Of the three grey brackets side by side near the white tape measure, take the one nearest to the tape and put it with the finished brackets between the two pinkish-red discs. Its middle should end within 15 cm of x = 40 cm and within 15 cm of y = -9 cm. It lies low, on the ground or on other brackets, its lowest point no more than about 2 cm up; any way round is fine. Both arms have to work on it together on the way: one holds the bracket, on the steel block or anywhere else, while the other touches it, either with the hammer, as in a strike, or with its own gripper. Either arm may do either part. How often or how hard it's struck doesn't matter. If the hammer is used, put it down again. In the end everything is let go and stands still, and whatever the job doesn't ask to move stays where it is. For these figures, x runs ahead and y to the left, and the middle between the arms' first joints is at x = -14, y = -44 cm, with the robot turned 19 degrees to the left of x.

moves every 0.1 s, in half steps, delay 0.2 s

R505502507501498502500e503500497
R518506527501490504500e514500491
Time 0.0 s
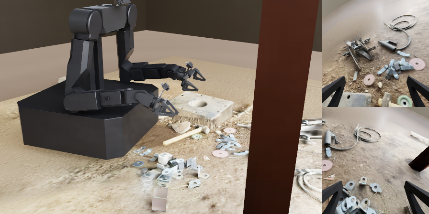C519 R519640625588538471482471406099e401632644 L557637729587536465453532417099e455632793

R531516557505480507500e527498482
R546524585507470512500e544496469
R550534603504464518500e556492456
R546544615504458522500e564488449
R533558626500452528500e570482447
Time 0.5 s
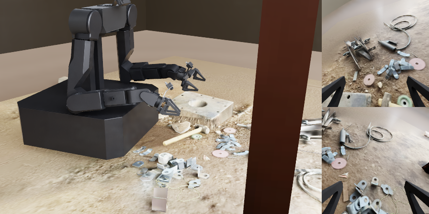C519 R526644641588546488499476403099e407631640 L557637729587536465453532417099e455632793

R516568624495450532500e574478445
R494578617490448538500e578472444
R472588599485448540500e578466444
R457596573479450542500e578460444
R439604543473454544500e576456447
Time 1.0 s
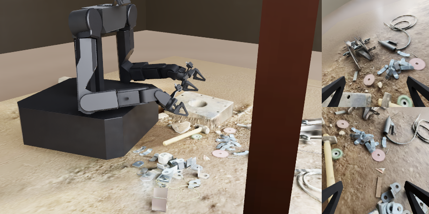C519 R527662677565572525551483416099e426625628 L557637729587536465453532417099e455632793

R428604513470458545500e571452451
R419600483465460545500e565452455
R420592455464466541500e558452460
R422580433465472538500e552452462
R428568420466478534500e545454466
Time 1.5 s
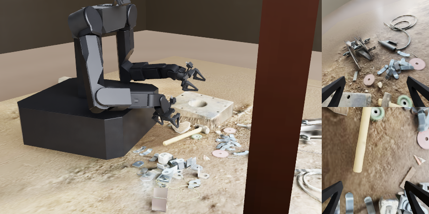C519 R508685680524595522582492443099e442616618 L557637729587536465453532417099e455632793

R441554413468482529500e537458472
R452540420473486525500e529466479
R465526432477492519500e522474484
R480516450484494510500e512482487
R492506471493498505500e505488492
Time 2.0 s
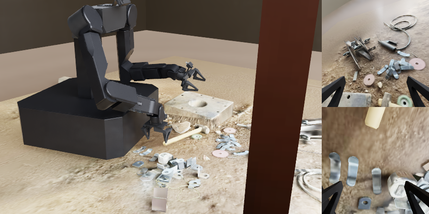C519 R495695667502600504589500455099e450609613 L557637729587536465453532417099e455632793

R497504480
R499502481
R501502480
R501500480
R501500480
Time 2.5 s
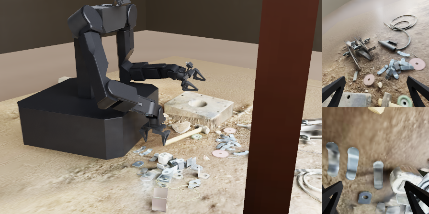C519 R494695666501600502590501456099e451607613 L557637729587536465453532417099e455632793

R501500485
R497502492
hold
hold
hold
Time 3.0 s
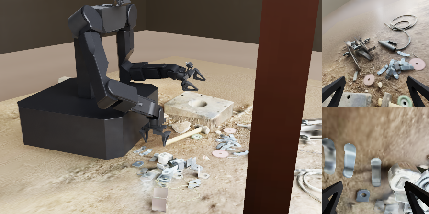C519 R494695664500600501590500456099e451607612 L557637729587536465453532417099e455632793

R498504494500496500460
R498510488500492500460
R498522484497494499460
R502532482496498499477
R500534494498498501493
R501530502
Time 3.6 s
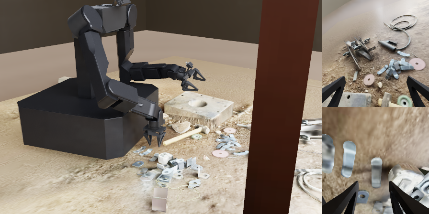C519 R493699661500600501591501459042e451606612 L557637729587536465453532417099e455632793

R502516518
R503506525
R503502525
R502502523
R502500518
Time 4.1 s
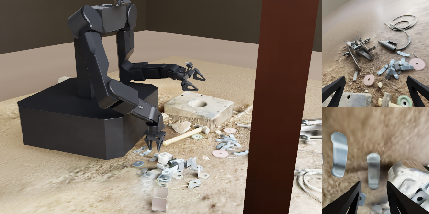C519 R494702659500600500591500459041e452607613 L557637729587536465453532417099e455632793

R499502509
R497502503
R497502503
R497502503
R497502503
hold
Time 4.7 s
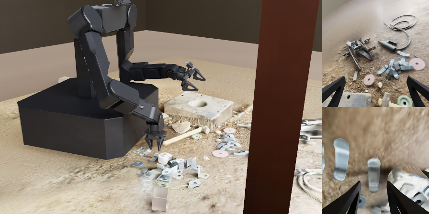C519 R494702661500600501591500459041e453607614 L557637729587536465453532417099e455632793

hold
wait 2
R500518500
R500538500
R495546498
R494544494
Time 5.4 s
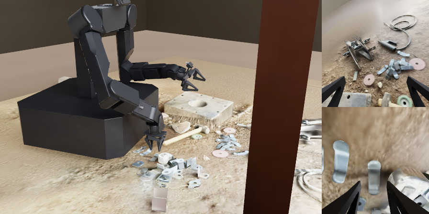C519 R495705662502600502592499460041e453608615 L557637729587536465453532417099e455632793

R497532491
R498522490
R500510494498500501460
R499504496498500501460
R499500498498500501474
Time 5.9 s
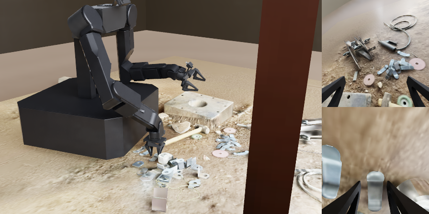C519 R494712661501600501592500460025e455611620 L557637729587536465453532417099e455632793

R499502496500500500478
R499502498500500500478
R499500496500502500478
R499470496 L496498495495506504500
R499440498 L493498492490510508500
R508392505510502498490 L489494493486516509494
R521360499516504496490 L489488498483520511494
